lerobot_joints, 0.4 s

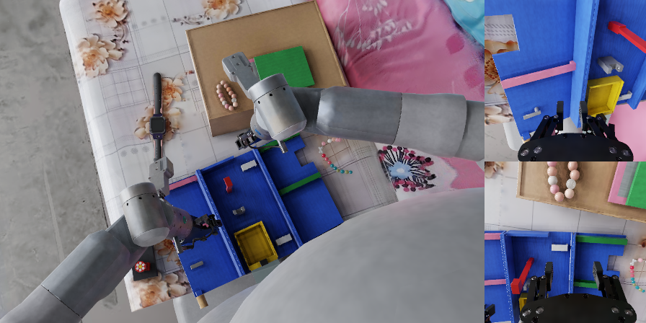R joints 49 26 -77 -90 126 36 -74, 398 -69 150, 17 3 -98, 14 -99 -1, 51. L joints -25 41 66 -99 -130 33 61, 253 87 82, -10 -29 -95, 10 -95 28, 20. Camera 130 51 1026, 25 -8 -96, -31 -95 0
{"right_j1.pos": 48.5, "right_j2.pos": 26.1, "right_j3.pos": -77.3, "right_j4.pos": -89.6, "right_j5.pos": 125.7, "right_j6.pos": 35.8, "right_j7.pos": -73.7, "right_grip.pos": 74, "left_j1.pos": -24.8, "left_j2.pos": 40.6, "left_j3.pos": 65.8, "left_j4.pos": -99.0, "left_j5.pos": -130.2, "left_j6.pos": 32.7, "left_j7.pos": 61.1, "left_grip.pos": 29}

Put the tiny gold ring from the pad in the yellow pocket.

{"right_j1.pos": 60.7, "right_j2.pos": 15.3, "right_j3.pos": -78.9, "right_j4.pos": -68.3, "right_j5.pos": 128.6, "right_j6.pos": 46.1, "right_j7.pos": -67.2, "right_grip.pos": 75, "left_j1.pos": -29.8, "left_j2.pos": 43.7, "left_j3.pos": 62.7, "left_j4.pos": -93.5, "left_j5.pos": -130.1, "left_j6.pos": 36.6, "left_j7.pos": 67.5, "left_grip.pos": 30}
